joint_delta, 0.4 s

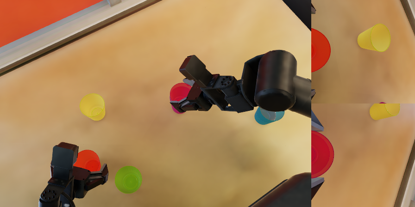R joints -3 -46 23 -125 -55 57 -18, 400 -167 106, 56 32 -77, 50 -86 0, 73. L joints 9 40 -15 -131 21 61 -16, 364 159 93, 47 -44 -76, -68 -73 0, 107. Camera 167 53 868, 30 -17 -94, -50 -86 0

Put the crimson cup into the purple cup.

R504501514516518480514493
